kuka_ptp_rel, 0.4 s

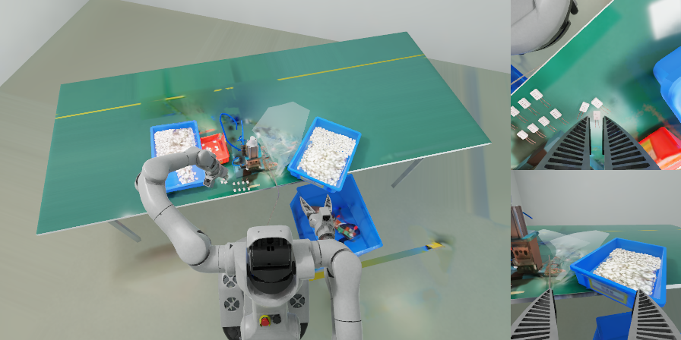R joints -129 2 8 -163 4 -16 6, 332 -256 172, 92 1 -38, 2 -100 2, 119. L joints -61 42 142 -97 59 -33 -13, 548 195 27, 25 -14 -96, 48 88 0, 18. Camera -187 48 1417, 48 -2 -87, -5 -100 -1

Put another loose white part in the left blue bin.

R: GRIP(119.1)
L: PTP_REL {A1 1.16, A2 -0.67, A3 -0.08, A4 0.85, A5 0.17, A6 0.71, A7 0.17}
L: GRIP(18.3)
